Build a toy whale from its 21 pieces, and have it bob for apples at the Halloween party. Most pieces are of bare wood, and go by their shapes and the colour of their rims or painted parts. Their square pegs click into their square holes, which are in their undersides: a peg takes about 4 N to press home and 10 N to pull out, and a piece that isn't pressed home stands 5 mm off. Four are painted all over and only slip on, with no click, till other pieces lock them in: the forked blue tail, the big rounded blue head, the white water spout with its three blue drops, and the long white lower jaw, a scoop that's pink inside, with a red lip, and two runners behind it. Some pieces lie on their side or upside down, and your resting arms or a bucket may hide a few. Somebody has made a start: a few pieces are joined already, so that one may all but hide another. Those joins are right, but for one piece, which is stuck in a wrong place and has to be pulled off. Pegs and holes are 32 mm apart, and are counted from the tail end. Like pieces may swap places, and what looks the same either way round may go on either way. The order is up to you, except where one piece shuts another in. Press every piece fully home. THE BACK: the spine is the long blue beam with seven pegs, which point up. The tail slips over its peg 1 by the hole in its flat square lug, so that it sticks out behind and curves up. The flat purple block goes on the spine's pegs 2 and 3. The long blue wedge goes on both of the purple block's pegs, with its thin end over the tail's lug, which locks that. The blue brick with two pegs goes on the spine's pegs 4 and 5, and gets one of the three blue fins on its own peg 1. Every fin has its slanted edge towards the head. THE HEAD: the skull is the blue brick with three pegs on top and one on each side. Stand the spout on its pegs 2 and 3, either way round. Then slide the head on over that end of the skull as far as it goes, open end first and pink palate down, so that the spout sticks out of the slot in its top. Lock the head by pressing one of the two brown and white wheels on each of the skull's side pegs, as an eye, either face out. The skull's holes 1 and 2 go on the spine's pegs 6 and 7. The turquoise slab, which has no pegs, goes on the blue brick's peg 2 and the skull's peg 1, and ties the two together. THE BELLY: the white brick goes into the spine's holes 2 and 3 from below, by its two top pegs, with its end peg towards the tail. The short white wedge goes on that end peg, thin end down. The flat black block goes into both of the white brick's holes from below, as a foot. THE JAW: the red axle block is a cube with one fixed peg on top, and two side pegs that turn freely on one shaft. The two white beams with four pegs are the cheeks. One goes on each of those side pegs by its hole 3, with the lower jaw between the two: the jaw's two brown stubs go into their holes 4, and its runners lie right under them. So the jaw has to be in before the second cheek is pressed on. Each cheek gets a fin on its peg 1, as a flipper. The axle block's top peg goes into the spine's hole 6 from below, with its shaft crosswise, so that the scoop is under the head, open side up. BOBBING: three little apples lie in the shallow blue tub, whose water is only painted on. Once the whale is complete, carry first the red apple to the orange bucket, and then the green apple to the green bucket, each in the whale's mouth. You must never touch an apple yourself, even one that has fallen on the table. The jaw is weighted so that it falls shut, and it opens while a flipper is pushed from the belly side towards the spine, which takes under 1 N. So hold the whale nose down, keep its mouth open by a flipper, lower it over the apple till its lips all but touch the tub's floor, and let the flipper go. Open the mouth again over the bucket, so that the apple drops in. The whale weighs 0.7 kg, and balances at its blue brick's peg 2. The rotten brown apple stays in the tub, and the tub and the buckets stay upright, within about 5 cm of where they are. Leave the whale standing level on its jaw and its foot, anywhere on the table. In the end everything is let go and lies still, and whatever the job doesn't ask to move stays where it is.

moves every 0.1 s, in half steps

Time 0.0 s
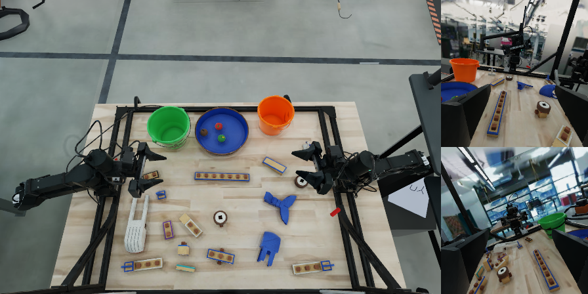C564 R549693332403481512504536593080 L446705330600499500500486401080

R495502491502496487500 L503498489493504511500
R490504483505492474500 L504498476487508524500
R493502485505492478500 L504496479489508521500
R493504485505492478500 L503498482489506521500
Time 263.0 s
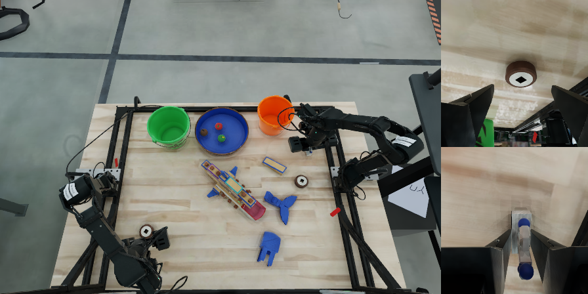C564 R585754369500600501598500519022 L426744280489587549403502474071

R500416500
R502418499
R501416502
R502416499
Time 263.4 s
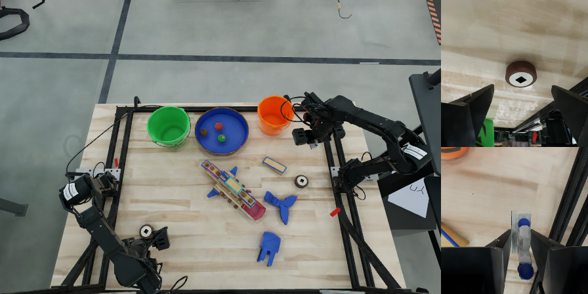C564 R585737368501600500598499519022 L426744280489587549403502474071

R502450499
R500482500
hold
hold
R496500500
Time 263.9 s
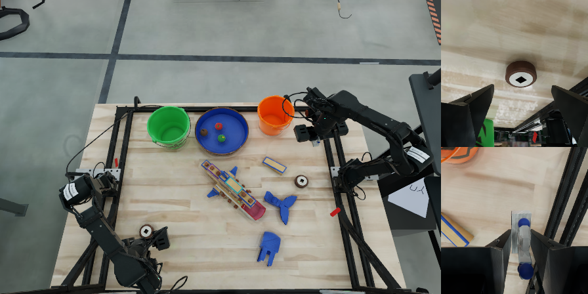C564 R585733368501600500598499519022 L426744280489587549403502474071

R479494503501496502490
R457488502500490500490
R434480500500484500490
R417478494500480500490
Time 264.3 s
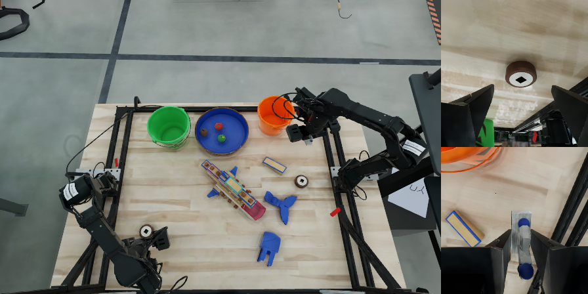C564 R575730369501600501596499527022 L426744280489587549403502474071

R399476484501476502490
R383478468501472502490
R372480451501472502490
R369484430500470500490
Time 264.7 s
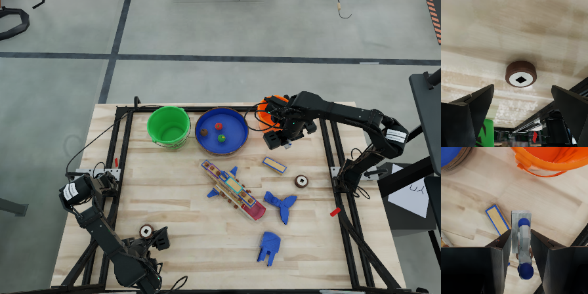C564 R552726361500600502589499545022 L426744280489587549403502474071

R373488409500470500490
R380494390498470501490
R392498378498470501490
R408502371500472500490
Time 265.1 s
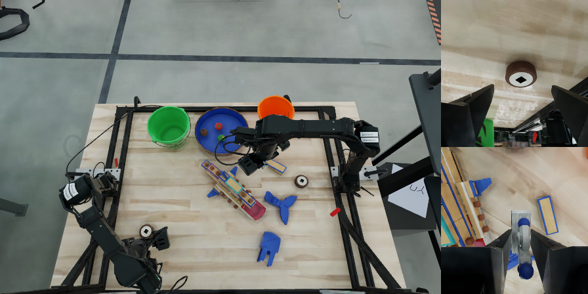C564 R528725339499600501578500563022 L426744280489587549403502474071

R427504371500476500490
R446508379500478500490
R463508396500482500490
R478508420498486501490
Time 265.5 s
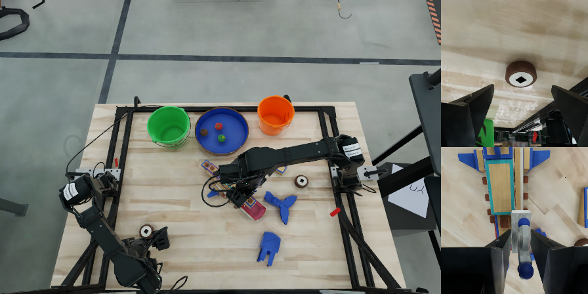C564 R518727316499600501568500574022 L426744280489587549403502474071

R487504452498492501490
R496502481
hold
hold
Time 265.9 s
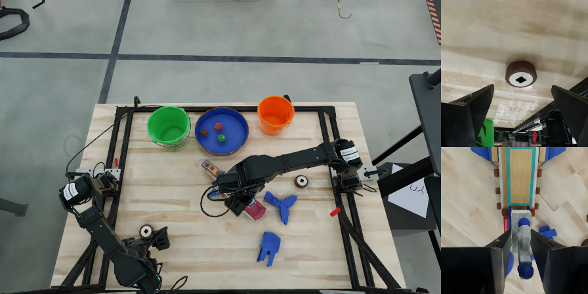C564 R517728312499600501566500575022 L426744280489587549403502474071

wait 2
R500470500
R502440499
R500454500
R500486500
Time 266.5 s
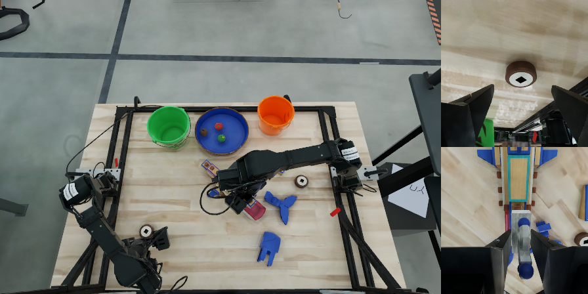C564 R517720312499600501566500575022 L426744280489587549403502474071

hold
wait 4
R500500500500496500490
R500500500501492502490
R500500500501486502490
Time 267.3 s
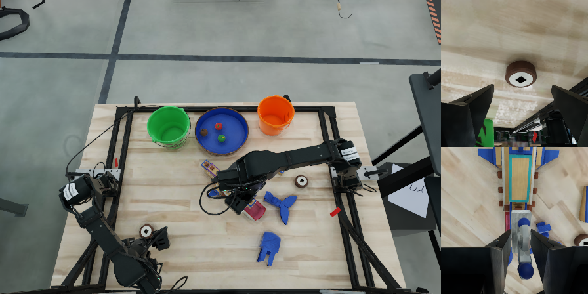C564 R517720312499600501564500577022 L426744280489587549403502474071

R500500500501482502490
R499502503503478501490
R498502501503474501490
R498502501503470501490
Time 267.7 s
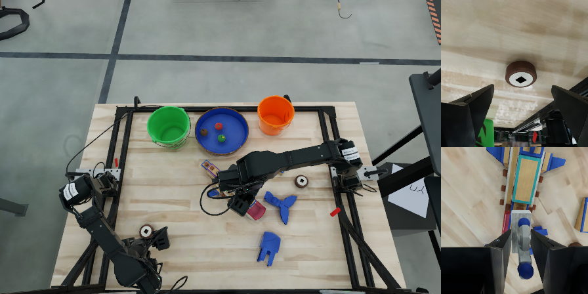C564 R517720313498600501551500586022 L426744280489587549403502474071

R500502500503466501490
R498502501504462502490
R499502503504460502490
R498502501504458502490
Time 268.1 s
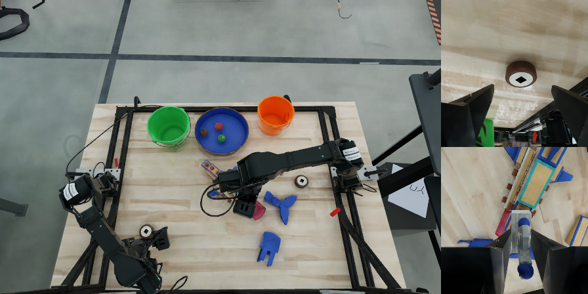C564 R517721313497600502527499596022 L426744280489587549403502474071

R499502503505456501490
R498502501505452501490
R498504501505450501490
R500502500507448500490
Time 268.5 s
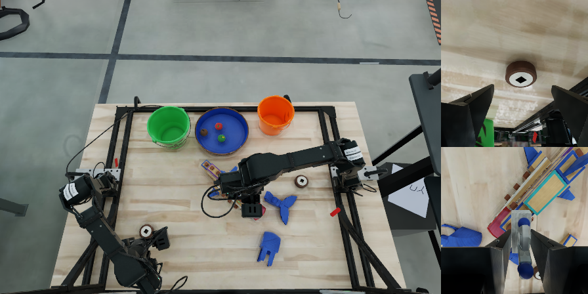C564 R516722313495600504494496600022 L426744280489587549403502474071

R499502503507446500490
R498502501507446500490
R499504503507444500490
R499504503510442501490
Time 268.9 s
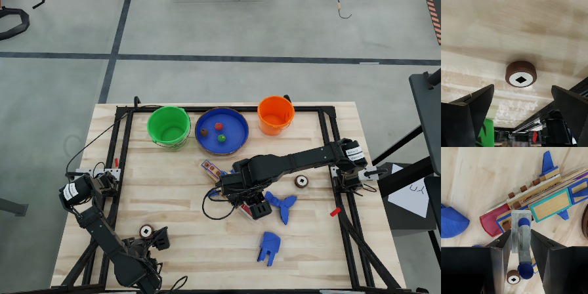C564 R515722313493600506457492590022 L426744280489587549403502474071

R498502504510442501490
R498504501509442499490
R498504501509442499490
R498504501511442498490
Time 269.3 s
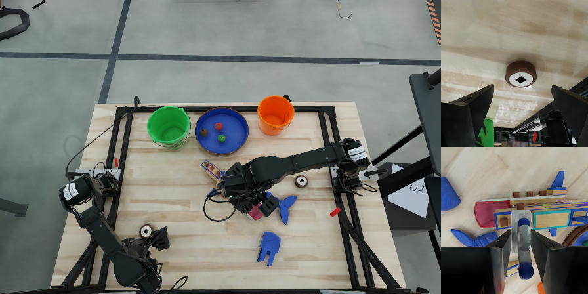C564 R515723313490599507425488565022 L426744280489587549403502474071

R499502503511442498490
R499502503511442498490
R498502501511442498490
R498504501511442498490
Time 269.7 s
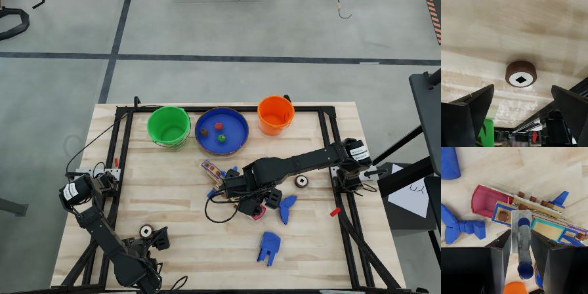C564 R514723313488599509406486530022 L426744280489587549403502474071

R498502501511442498490
R498504501512446497490
R498502501512448497490
R498502501511448498490
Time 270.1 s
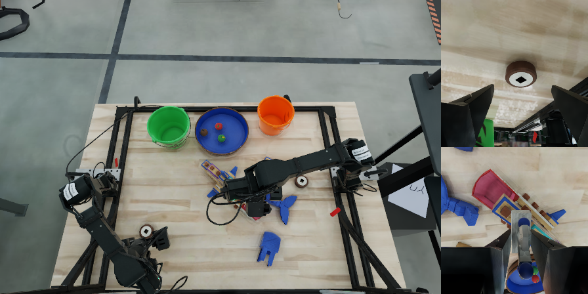C564 R514724313486598511401487492022 L426744280489587549403502474071

R498502501511450498490
R498502501512452497490
R499502503511456496490
R499500503510456497490
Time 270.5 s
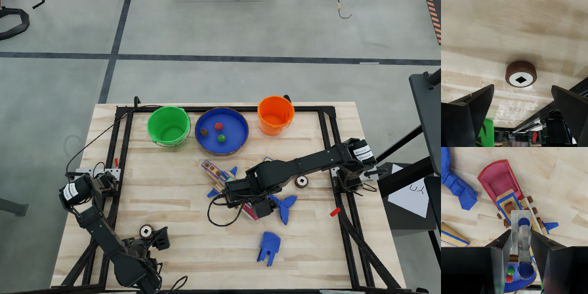C564 R514724313484598513409490460022 L426744280489587549403502474071

R498502501510460497490
R500500500511462498490
R500500500509466499490
R500502500508470498490
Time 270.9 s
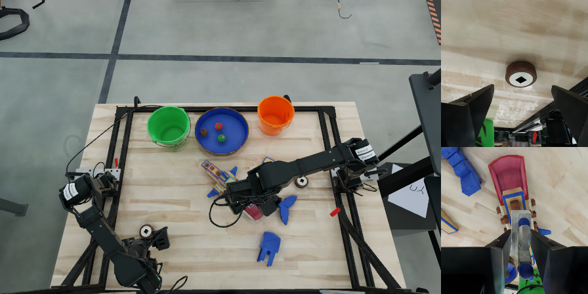C564 R514725313482597514421494438022 L426744280489587548403502474071

R498502501508472498490
R498500501506476499490
R500500500505480497490
R500500500503484498490
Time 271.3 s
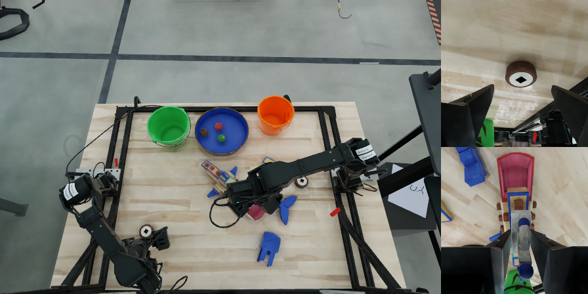C564 R514725312482597515432498427022 L426744280489587548403502474071

R500500500502490499490
R500500500503494501490
hold
hold
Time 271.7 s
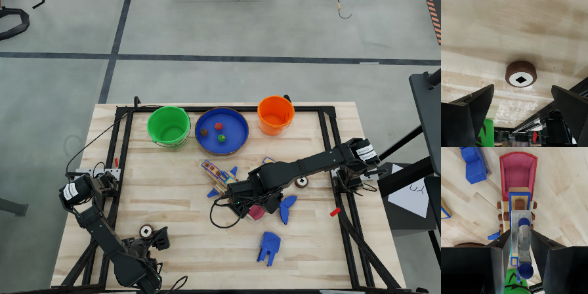C564 R514725312481597515434499425022 L426744280489587548403502474071

hold
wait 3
R500498500504500502490
R500494500514498512490
R500484500524498525490
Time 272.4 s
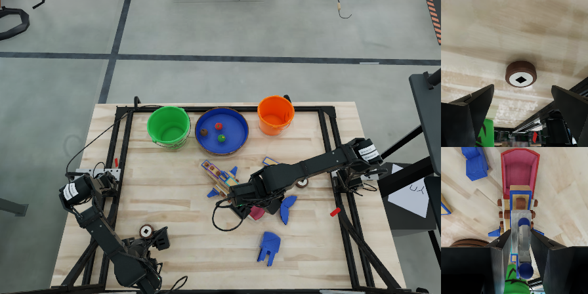C564 R514724313475595521436500424022 L426744280489587548403502474071

R499476498529498532490
R502476499526498531490
R503480498516500523490
R502490499507500512490
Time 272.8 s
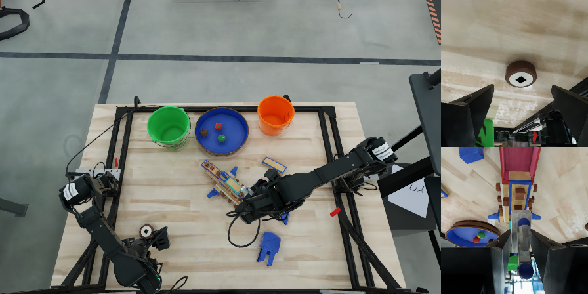C564 R514720312459585533437500423022 L426744280489587548403502474071

hold
hold
hold
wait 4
R499506498496500493490
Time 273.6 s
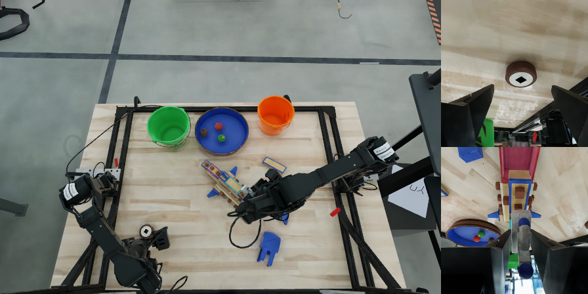C564 R514720313458584534436499423022 L426744280489587548403502474071

R497518499487500478490
R498530501474500460490
R503536498463500450490
R506530494458502450490
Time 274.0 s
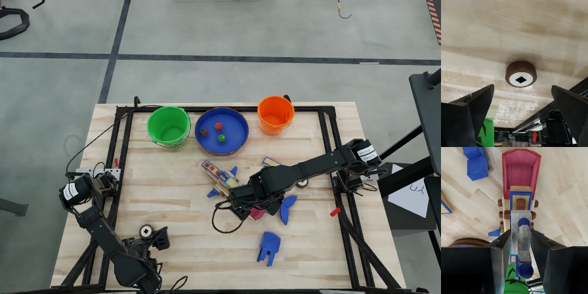C564 R514726312483597516436502423022 L426744280489587548403502474071

R506518494459506459490
R506508494472506473490
R501502497487502489490
R500502500
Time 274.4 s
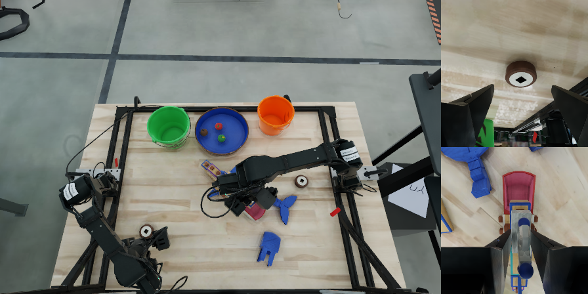C564 R515728311500600501434500425022 L426744280489587548403502474071

hold
hold
hold
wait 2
R499504498
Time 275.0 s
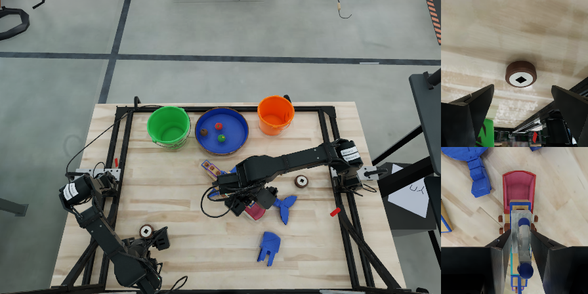C564 R515728311499600501434500425022 L426744280489587548403502474071

R499510498
R501516497
R500510500
hold
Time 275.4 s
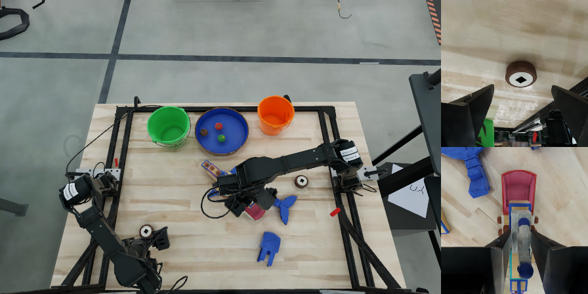C564 R515730311499600501434500425022 L426744280489587548403502474071

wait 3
R499504498
R499506498
R500510500
R500512500
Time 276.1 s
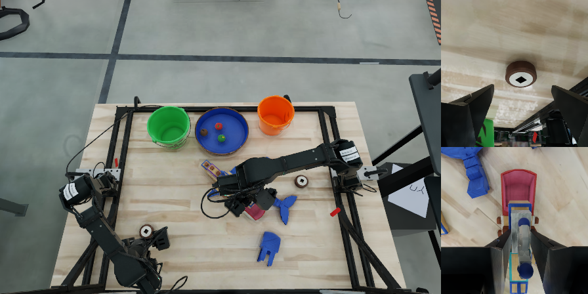C564 R515731311499600501434500425022 L426744280489587548403502474071

R500510500
R502510499
R503506501
R501506502
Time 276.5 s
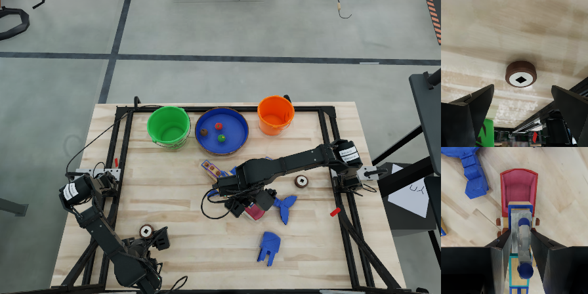C564 R515732311499600501434500425022 L426744280489587548403502474071

R500506500
R502510499
R500510500
R500508500
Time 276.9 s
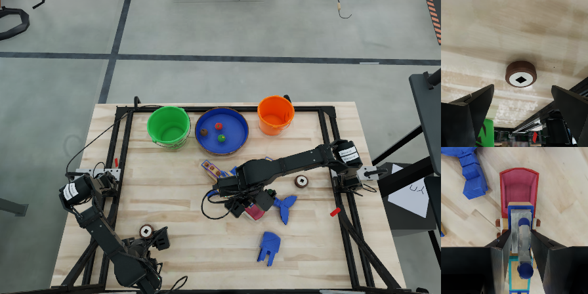C564 R515734311499600501434500425022 L426744280489587548403502474071

hold
hold
R500500500
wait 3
R500500500500500500520
R500498500500500500520
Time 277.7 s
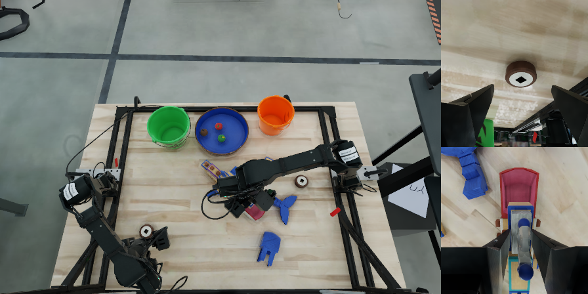C564 R515734311499600501434500425032 L426744280489587548403502474071

R501490502500500500516
R501476502
R500470500
R502470499
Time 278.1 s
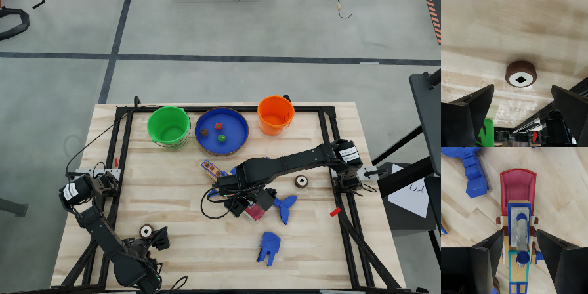C564 R515730311499600501434500425041 L426744280489587548403502474071

R502470499500500500539
R502470499500500500539
R501482502500500500527
R500492500500500500507
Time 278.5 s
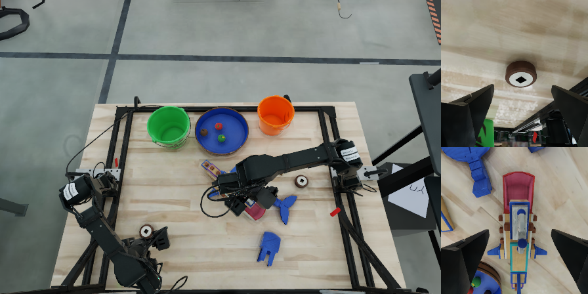C564 R515726311500600501434500425079 L426744280489587548403502474071

hold
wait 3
R502500499500502500500
R503500493499506503500
R506500487497512502500
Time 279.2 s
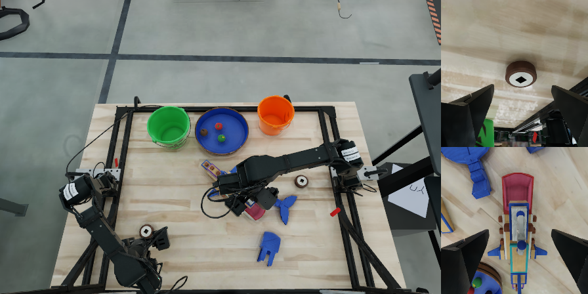C564 R516726310499600500432500426079 L426744280489587548403502474071

R506500480497518502500
R508500474495522503500
R511502468493528504500
R513502464492532502500
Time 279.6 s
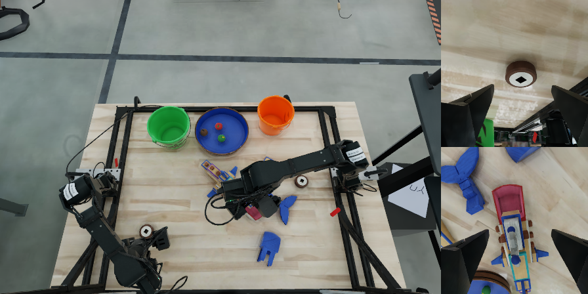C564 R517726305497600497421496439079 L426744280489587548403502474071

R517502462492536502500
R519500458489538502500
R521502457488540503500
R523502456487542501500
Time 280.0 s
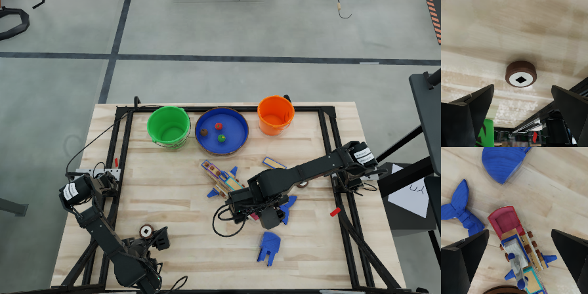C564 R521726297494599492408491462079 L426744280489587548403502474071

R524504455486544499500
R527504456487544498500
R530504456486544497500
R530502456486542497500
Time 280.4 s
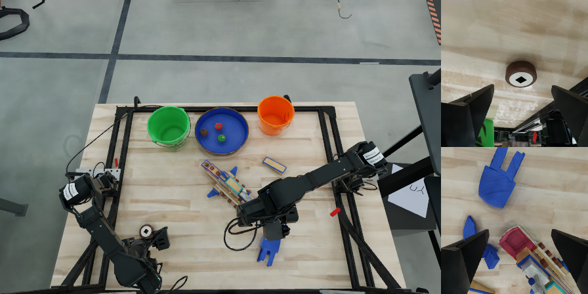C564 R526727288491599486401490492079 L426744280489587548403502474071

R529504459485540495500
R529502464485538495500
R529504466487536494500
R526504470488532496500
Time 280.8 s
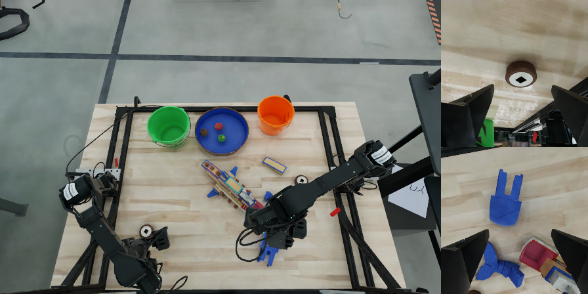C564 R532728281490597480402494519079 L426744280489587548403502474071

R524502474490528495500
R522500478490524495500
R517500482492520495500
R512502488495514496500
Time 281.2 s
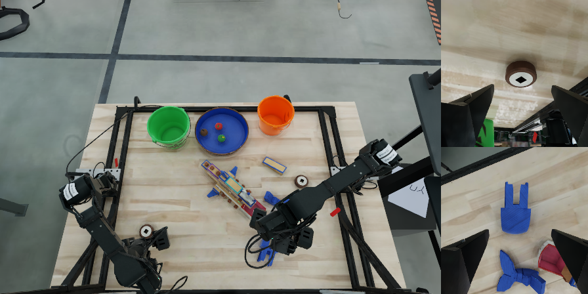C564 R536728277490597476406498534079 L426744280489587548403502474071

R508500493496508498500
hold
hold
hold
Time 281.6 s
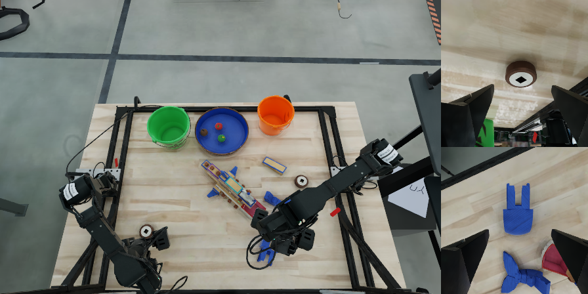C564 R537728276490596476407499536079 L426744280489587548403502474071

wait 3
R496522493
R490566483
R491578482
R496544489
